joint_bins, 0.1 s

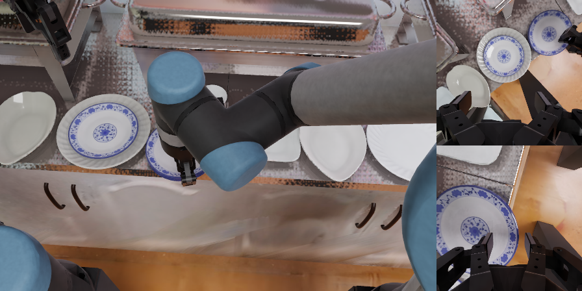R joints -139 -80 129 -144 -93 116, 264 93 59, 11 3 -99, -96 -26 -12, 44. L joints -204 -117 116 -90 -89 17, 332 304 303, 1 1 -100, -65 -76 -2, 85. Camera -118 7 714, 55 3 -83, 7 -100 1

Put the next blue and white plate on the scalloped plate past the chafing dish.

128 129 128 127 128 128 131 128 128 128 128 128 128 255
